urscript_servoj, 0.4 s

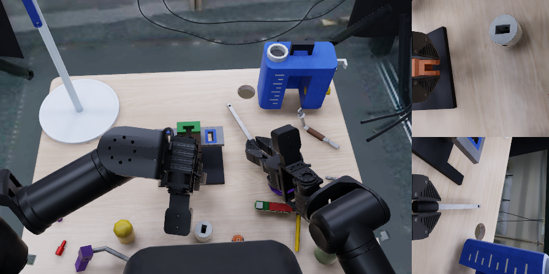R joints -1 -24 12 -118 -26 49 -3, 540 -150 38, 78 30 -55, 36 -93 0, 18. L joints -57 26 -66 -100 -54 -37 -86, 449 16 58, 42 -9 -90, 20 98 -1, 25. Camera 19 0 906, 54 -3 -84, -5 -100 0
servoj([-0.0141, -0.4117, 0.2128, -2.0628, -0.4609, 0.8537, -0.0540]) # right
rq_move(213) # right
servoj([-1.0027, 0.4609, -1.1604, -1.7466, -0.9464, -0.6440, -1.5033]) # left
rq_move(196) # left

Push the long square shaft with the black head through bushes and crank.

servoj([-0.1871, -0.5961, 0.2002, -1.9777, -0.5262, 0.8430, 0.2847]) # right
rq_move(255) # right
servoj([-0.9983, 0.4609, -1.1636, -1.7421, -0.9508, -0.6439, -1.4988]) # left
rq_move(255) # left
